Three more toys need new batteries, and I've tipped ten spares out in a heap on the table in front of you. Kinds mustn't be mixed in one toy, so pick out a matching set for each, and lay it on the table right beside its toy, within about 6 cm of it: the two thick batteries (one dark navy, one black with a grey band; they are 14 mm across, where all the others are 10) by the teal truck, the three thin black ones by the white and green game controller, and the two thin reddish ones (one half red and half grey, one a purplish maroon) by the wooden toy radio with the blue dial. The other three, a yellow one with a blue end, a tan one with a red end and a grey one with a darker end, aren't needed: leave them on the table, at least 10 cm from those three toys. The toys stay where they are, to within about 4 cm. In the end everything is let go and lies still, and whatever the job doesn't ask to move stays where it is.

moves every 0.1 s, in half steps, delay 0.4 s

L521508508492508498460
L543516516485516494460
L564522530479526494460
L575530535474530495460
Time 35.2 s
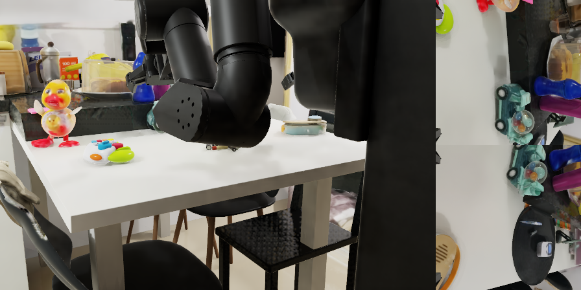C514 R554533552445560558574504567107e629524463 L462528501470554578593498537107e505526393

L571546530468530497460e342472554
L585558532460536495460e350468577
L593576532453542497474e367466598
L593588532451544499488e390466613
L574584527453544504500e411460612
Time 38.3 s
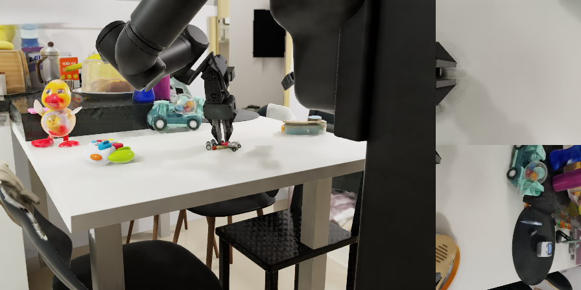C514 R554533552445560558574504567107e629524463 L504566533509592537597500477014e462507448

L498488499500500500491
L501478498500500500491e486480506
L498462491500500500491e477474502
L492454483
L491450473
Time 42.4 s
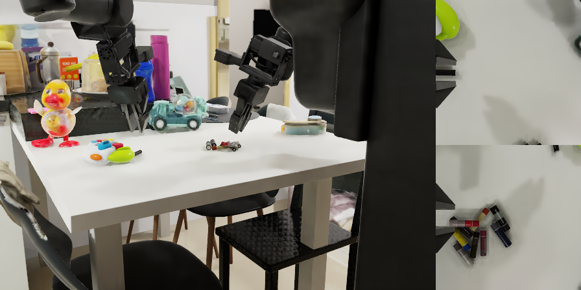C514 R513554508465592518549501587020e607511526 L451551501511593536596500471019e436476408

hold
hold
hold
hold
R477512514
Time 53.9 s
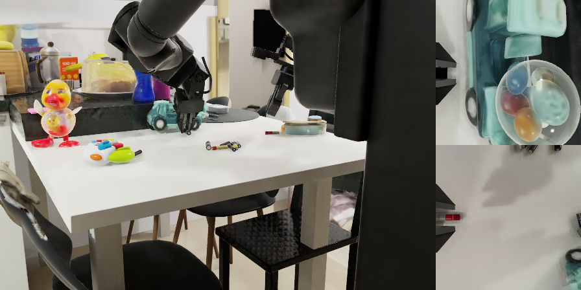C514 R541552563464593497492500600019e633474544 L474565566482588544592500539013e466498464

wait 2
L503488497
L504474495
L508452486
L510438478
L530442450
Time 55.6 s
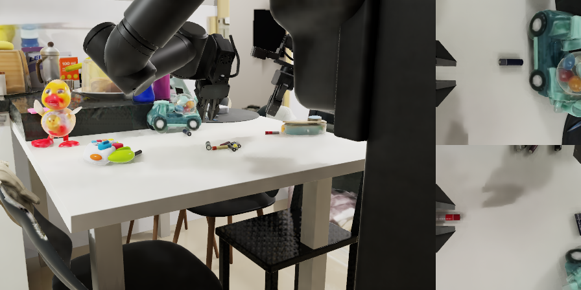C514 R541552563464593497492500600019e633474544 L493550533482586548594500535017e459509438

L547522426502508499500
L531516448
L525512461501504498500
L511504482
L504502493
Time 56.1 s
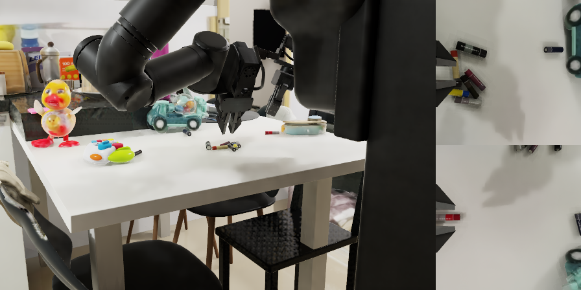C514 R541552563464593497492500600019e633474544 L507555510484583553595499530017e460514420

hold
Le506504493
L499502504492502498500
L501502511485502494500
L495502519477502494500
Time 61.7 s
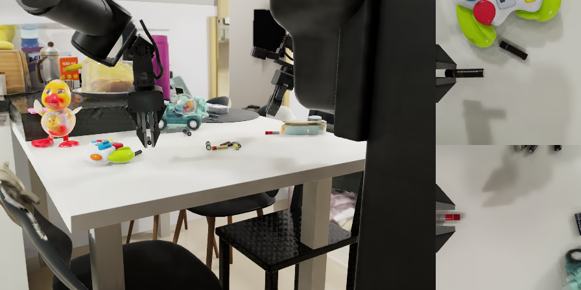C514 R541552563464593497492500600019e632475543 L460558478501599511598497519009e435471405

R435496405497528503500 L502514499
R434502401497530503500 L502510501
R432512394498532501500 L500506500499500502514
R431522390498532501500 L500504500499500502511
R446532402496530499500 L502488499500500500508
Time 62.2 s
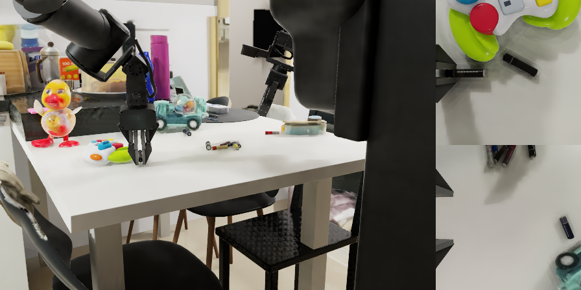C514 R531550549464593505510499599050e624484542 L456566476498599510598500519009e436473405

R460532418496528499500 L502474499
R474526445498524499500 L496452501
R483522456496518499500 L495438503
R493512479498510499500e492504498 L495438503
R498506491e499488510 L496444499
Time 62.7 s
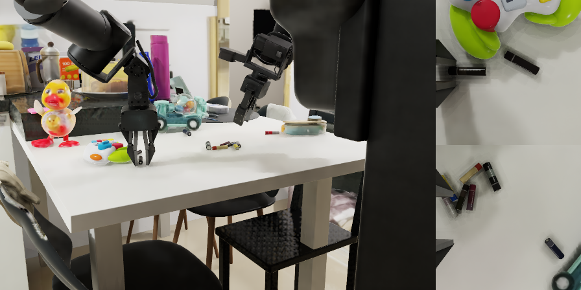C514 R515553527465592516539499592050e611500537 L457566476498599510598500519019e436473404

L496468499
L495488503
hold
hold
hold
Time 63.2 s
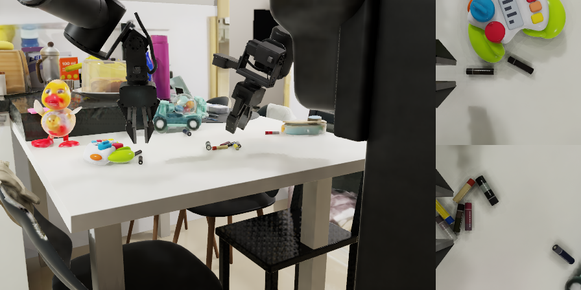C514 R512556521467593519549500587050e607504533 L457553475498599510598500519019e436469402

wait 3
R480512511
R461524522
R463530521
R475532514
R487532509
R492528508
R493522504
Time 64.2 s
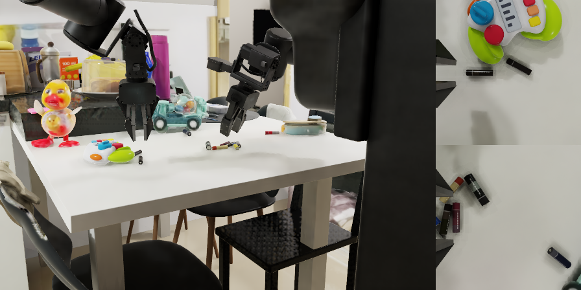C514 R507559523467593518549500587050e604504534 L457552475498599510598500519019e436468402

R496518501
R498514501
R499510502
R498504499500502500494
R500502500500502500494
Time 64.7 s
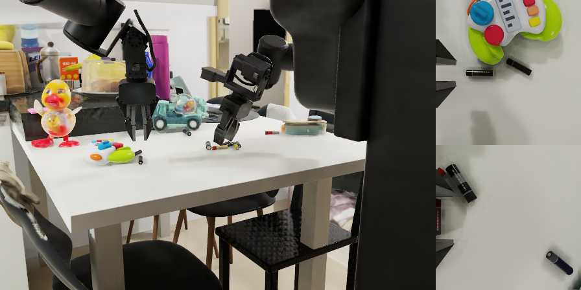C514 R504566525467593518549500587050e600505533 L456552475498599510598500519019e436468402

R500500500500500500460
R500500500500500500460
R500488500500500500460
R500478500500500500460
R507464498500500500460
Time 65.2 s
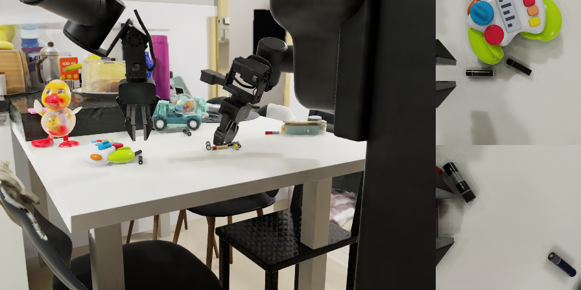C514 R504567525467593518549500587045e600505532 L456552475498599510598500519019e436468402

R516456496
R524452488
R531452484
R520472489e522486512
R507490498e508488508
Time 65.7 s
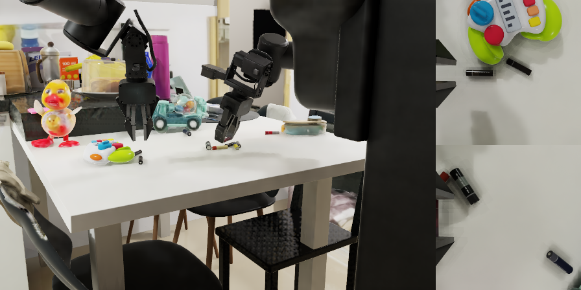C514 R505563524468593518549500587044e601504533 L456552475498599510598500519019e436468402

hold
hold
hold
R514494523
R527488547
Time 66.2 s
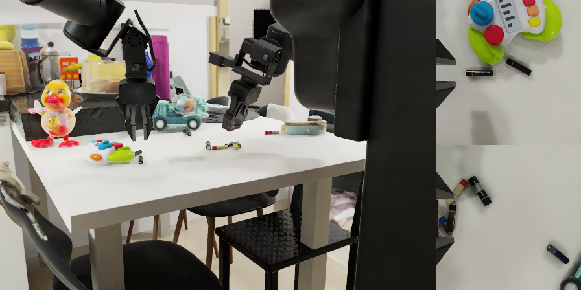C514 R510555522468593518549500587044e606501535 L456552475498599510598500519019e436468402

R542482580502500501490
R551480593
R560482608502500501490
R562484613
R565492618504500501490
R563498617
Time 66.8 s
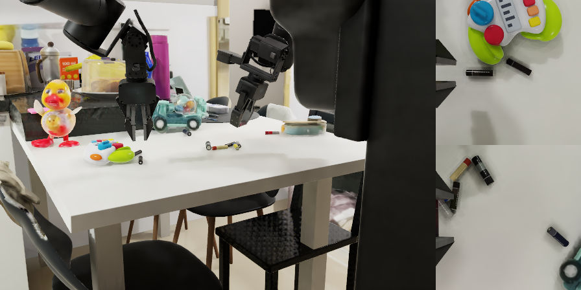C514 R516553532467593517548501588044e612497538 L456552475498599510598500519019e436468402

R564510613502500499490
R563520611
R553538587
R542550567501500498490
R524554534e500518492 L522498518506510502500
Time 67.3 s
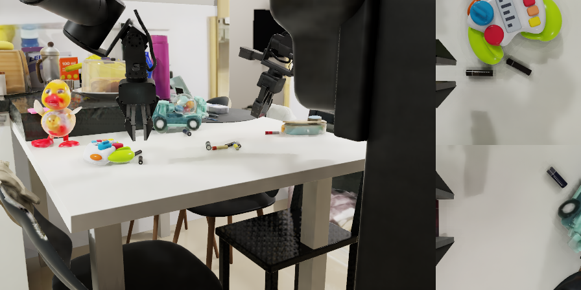C514 R532553559466593517546501589044e626486541 L456552475498599510598500519019e436468402

R515548514e499524489 L544494537512522501500
R502534499 L575492560521534500500
R500522500 L586490571525542501500
R500514500 L600496580526544497500
R501510498 L604500583524544494500
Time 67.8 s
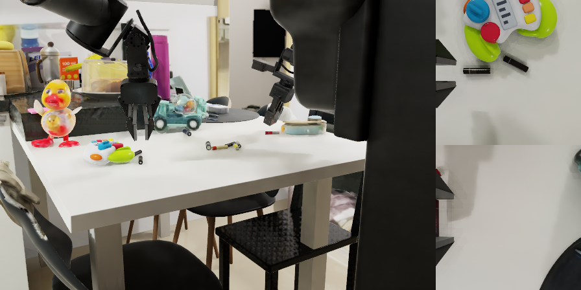C514 R543563577467593518545499589044e630485541 L459552478497599513599501514019e435469403

R500506500500500500514 L606510581523544492500
R500504500500500500510 L606516581523544492500e522562564
R503490497500500500508 L590522564524542490500e522556541
R505474497 L577524552522542487500
R504452501 L552522531515534490500
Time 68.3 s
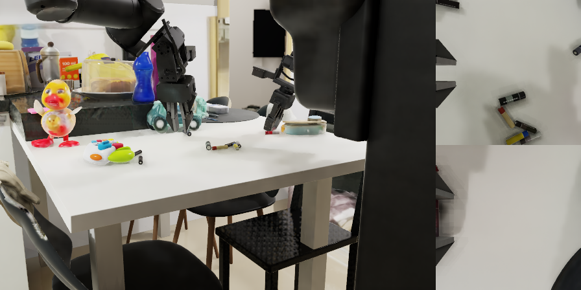C514 R543567577467593517545500589044e629487540 L481551498508594534597500477019e436476416

R501436504 L541520517511528491500
R506436502 L519514507505514495500
R513444499 L509508498
R511468499 L504502499
R503488503 L504502499
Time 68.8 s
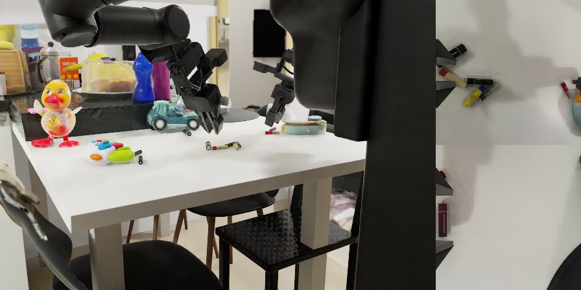C514 R544561576467593517545500589053e631485540 L499555513530584545583501444019e439486425

L504502499
hold
hold
hold
hold
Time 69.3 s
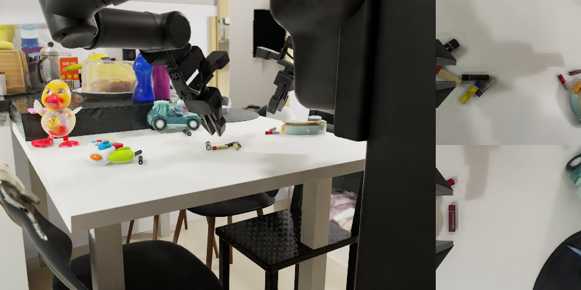C514 R545552576467593517545500589053e633481541 L501556514533583545581500441019e440486426

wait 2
L514510516
L528520535
L526528532
L518530524
L513528514
L511524511
L506520508
L506514508
L503510505500500500493
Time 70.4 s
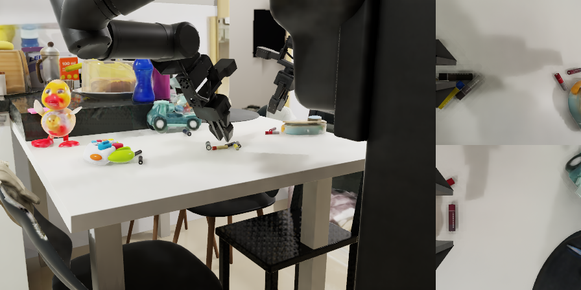C514 R545552576467593517545500589053e633481541 L506562520533583545581500441019e443491432

L503506503500500500493
L502504501500500500493
hold
L498498499500500500488
L498498499500500500490
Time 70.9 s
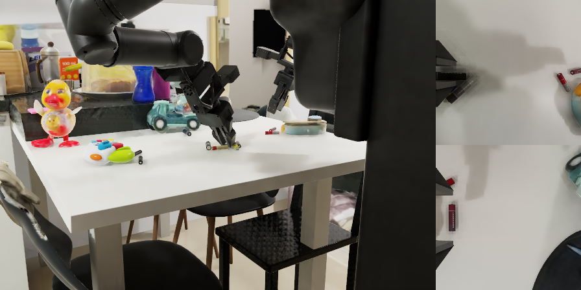C514 R545552576467593517545500589053e633481541 L508566522533583545581500441015e445493435

L498486499500500500491
L498476499500500500492
L491464495502500501492
L485458488
L475456479
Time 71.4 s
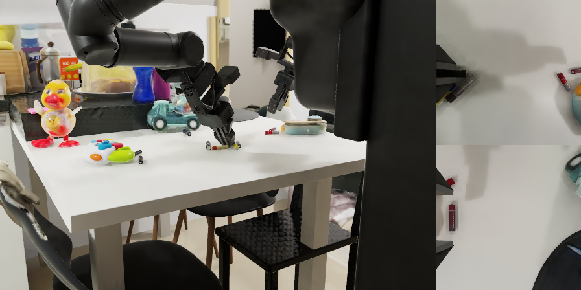C514 R545552576467593517545500589053e633481541 L508566522533583545581500441009e445493435

L471456471e482482460
L480472482e491492473
L495490496
hold
hold
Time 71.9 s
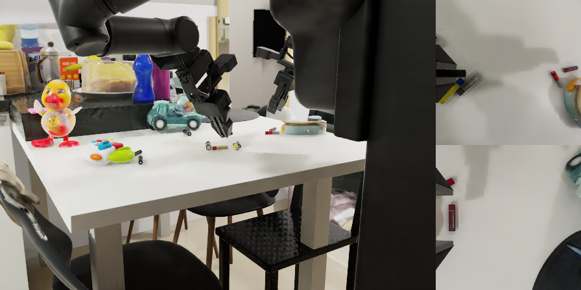C514 R545552576467593517545500589053e633481541 L505557518533583545580500441009e442489431

L474492497500506500492
L450484494500512500492
L415480493501514502492
L401480491499518502492
L383486488499520502492
L378488489501520502492
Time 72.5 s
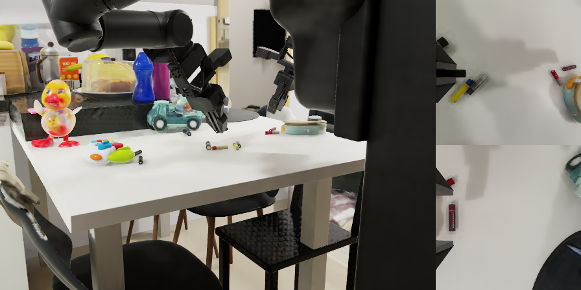C514 R545552576467593517545500589053e633481541 L501554516536583544578499438009e440486426

L375498486499518502492
L379502487499520502492
L377518487499520502492e503506488
L379528487499518502492e505518504
L408546489500518500492
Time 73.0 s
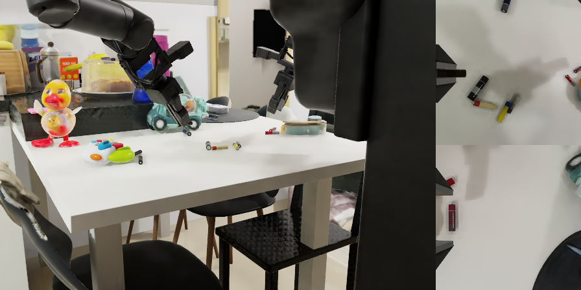C514 R545552576467593517545500589053e633481541 L476550513544582536564500423009e435476416

L431556493500520500492
R482496476500494500506 L462556496498514499492
R463494454500488500506 L480548497500506500492
R439492427498480501500 L496534499
R431492412498476501500 L499524498
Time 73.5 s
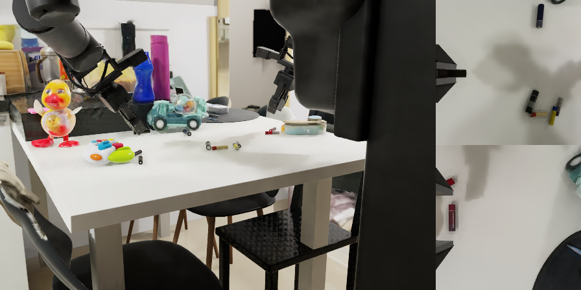C514 R545552576467593517545500589053e633482541 L449556510550583527547500412009e436478417

R422494400500474500500 L502514501
R419496395500476500500 L500508500
R418500392499474502500 L500504500500500500514
R419504395500474500500 L501502498500500500511
R419512395500476500500e416516502 L499488498500500500508
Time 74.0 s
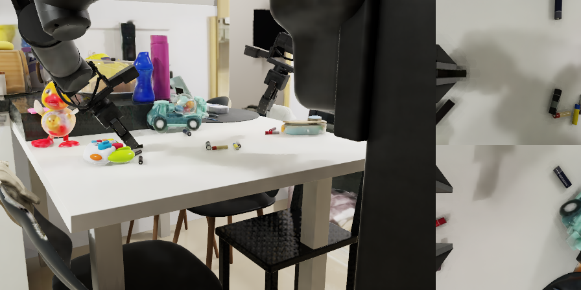C514 R533551560465593512532500595058e626485542 L445565510551583524542500409009e438483422

R419518395500476500500e414514497 L495474496
R435522414501474498500 L490446497
R445522427498474499500 L490424499
R463518453500482500500 L480404497
R475514464501484498500 L469396491
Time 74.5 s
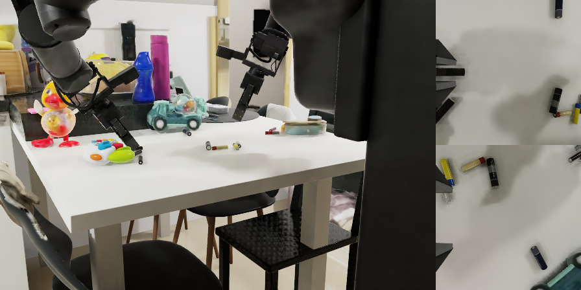C514 R512552533462592504511500599058e607491542 L445564509551583524542500409019e438482421

R488510484501492498500e481482507 L454422487
R495502496e495478511 L445454483
R503502505 L464482486
L484492498
L498496501
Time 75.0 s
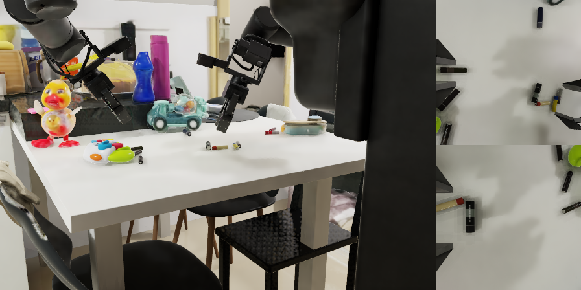C514 R501556519462593497493501600058e594493540 L441545507551582523542499409019e435475416

L498496501
L499496502
L499496502
L499496502
hold
Le502510499
Le502510499
hold
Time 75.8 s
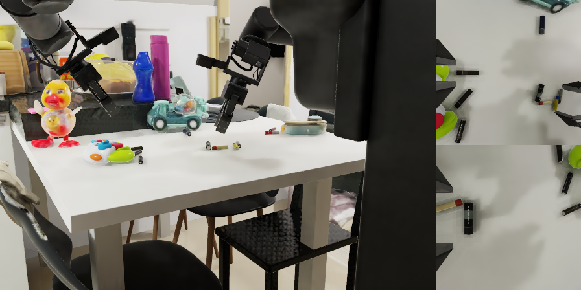C514 R501556519463593497493500600058e593491542 L435541505551583524543500409019e435473414

hold
hold
hold
hold
hold
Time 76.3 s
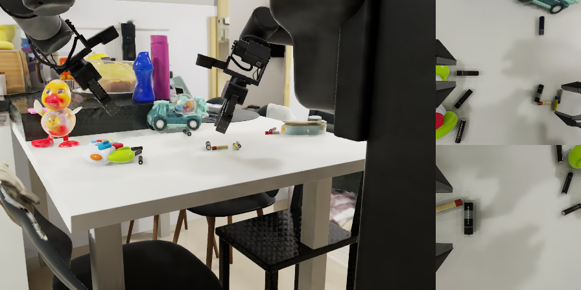C514 R501556519463593497493500600058e593491542 L435541505551583524543500410019e435474414

hold
R479514500500500508500
R457526498500500516500
R467534491496498513500
R478536490497498510500
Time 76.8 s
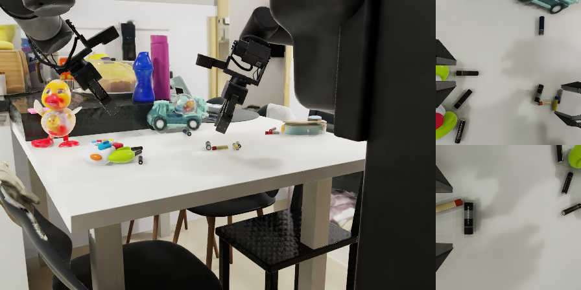C514 R501556519463593497493500600058e593491542 L435541505551583524543500410019e435474414

R485532496
R489528493
R489520495
R493518494
R495512495498500499493
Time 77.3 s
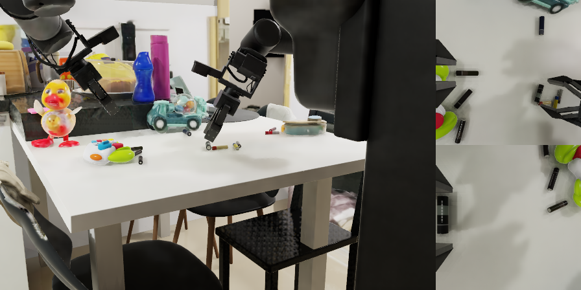C514 R493563519453588497493499600058e593494540 L435541505551583524543500410019e435474414

R497508495498500499493
R499504498500500500492
R499502496
R499500498500500500460
R499500498500500500460
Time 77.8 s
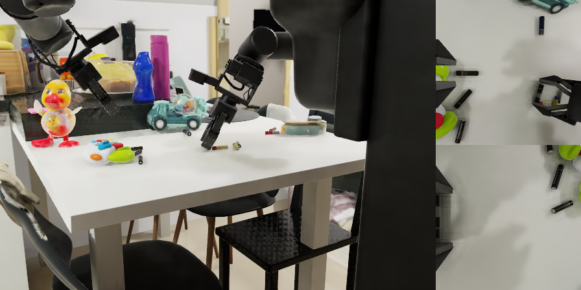C514 R491567519453588497493500600055e592496538 L435541505551583524543500410019e435474414

R501488498500500500460
R501478498
R506462502
R515454504
R529450506
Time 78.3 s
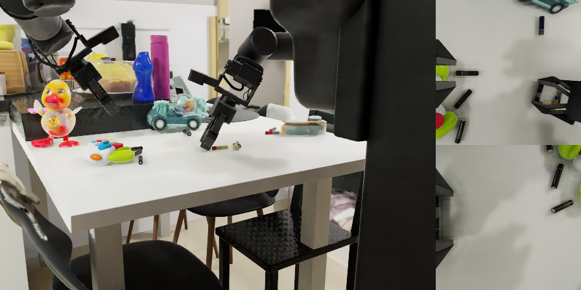C514 R491567518453588497493500600050e592496539 L435541505551583524543500410019e435474414

R538450506
R523468506e524500503
R503486505e507506498
hold
hold
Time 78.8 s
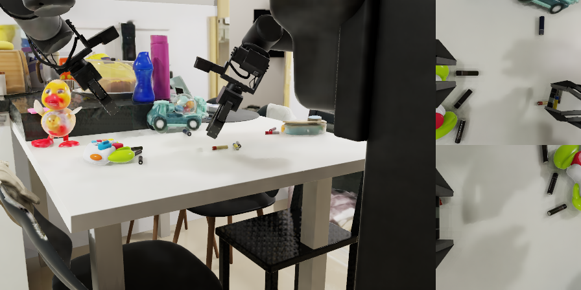C514 R497558518454589496493500600050e595494540 L435541505551583524543500410019e435474414

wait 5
R493494527500512500490
R487488556500526500490
R477482591500540500490
R472482609500550500490
R468488624499552502490
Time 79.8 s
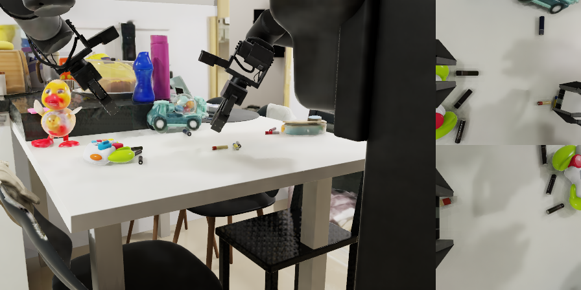C514 R498555520453588498495500600050e597493541 L435541505551583524543500410019e435474414

R467494628498552501490
R468508630500554500490e454510485
R467518628500552500490e443508480
R475542597498552499490
R484554581500554500490
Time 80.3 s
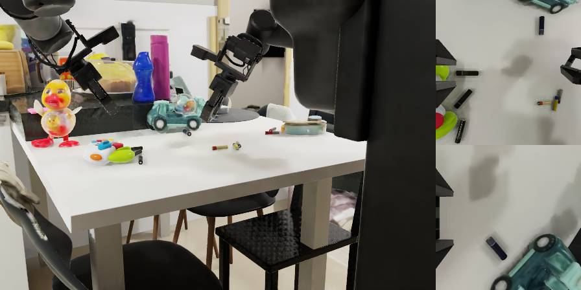C514 R492552545456588515533500594050e593494540 L435541505551583524543500410019e435474414

R491558539498538499490
R500552515498526499490
R501534504498512499490
R502524501
R501512502
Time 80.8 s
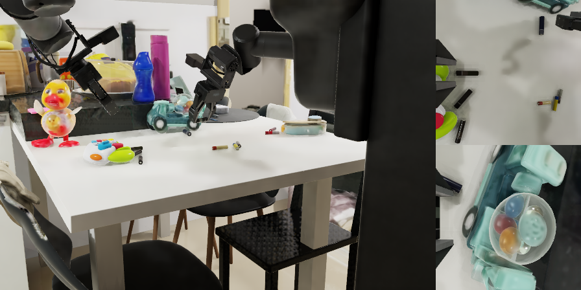C514 R485560572467588534572500569050e581496535 L435541505551583524543500410019e435474414

R500508500
R500504500502500501514
R500502500500500500510
R500502500500500500508e500492506
hold
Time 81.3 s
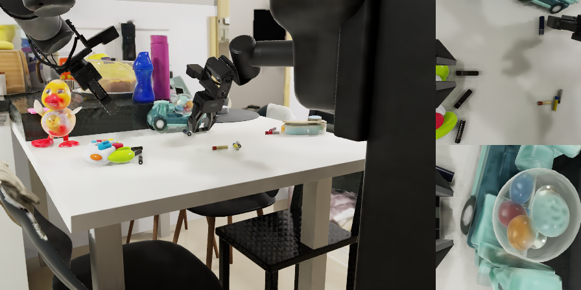C514 R485567573470588536577501563050e578498532 L435541505551583524543500410019e435474414

R503500503
hold
R503486497
R505474495
R503446497
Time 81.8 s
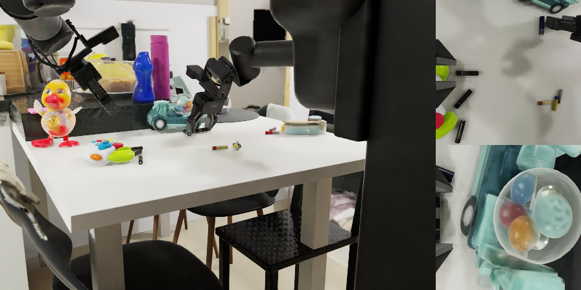C514 R485567573470588536577500563059e579498533 L435541505551583524543500410019e435474414

R501428496
R506406487
R517396478
R526426466
R531462457
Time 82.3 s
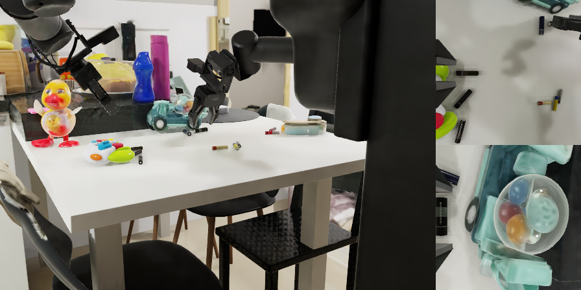C514 R486560572471589536577500563059e581497534 L435541505551583524543500410019e435474414

R521492468
R505498489e511496505
Re504490507
hold
R499502496
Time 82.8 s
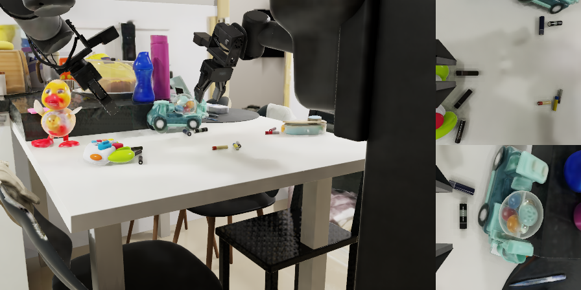C514 R492542565470588537577500563059e588498536 L435541505551583524543500410019e435474414

R499502496
hold
hold
hold
hold
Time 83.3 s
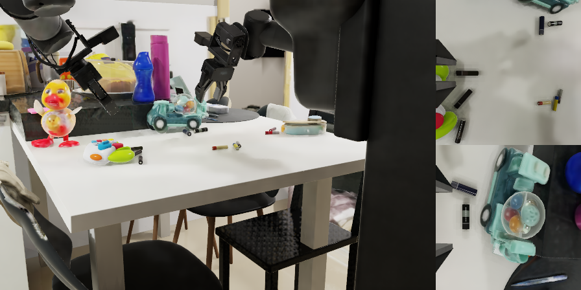C514 R492542564470588536577500563059e589497537 L435541505551583524543500410019e435474414

hold
hold
hold
hold
hold
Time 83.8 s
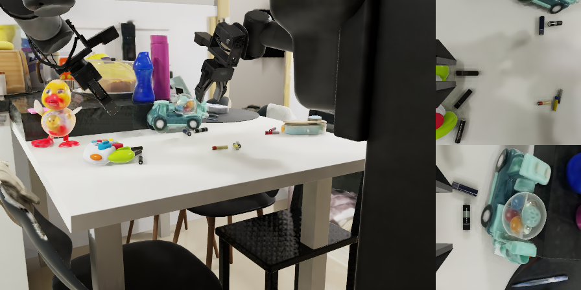C514 R492542564470588536577500563059e589497537 L435541505551583524543500410019e435474414

hold
hold
hold
hold
hold
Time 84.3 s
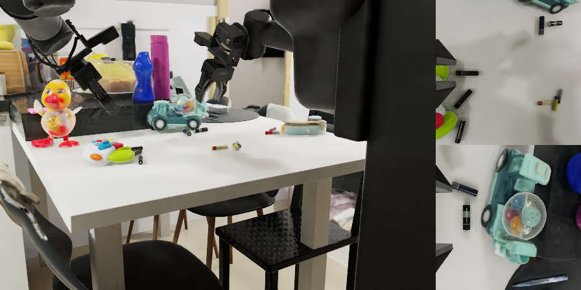C514 R492542564470588536577500563059e589497537 L435541505551583524543500410019e435474414

done
